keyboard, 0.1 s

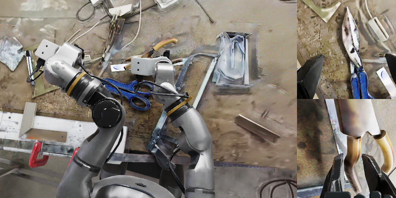R 40 746 262, 1 87 49, 6 -49 87, 24. L -227 691 218, -25 96 11, 44 1 90, 78. Camera 802, 0 98 18, 100 0 0

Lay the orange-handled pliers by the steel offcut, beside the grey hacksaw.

R> d1 f4 w1 x24
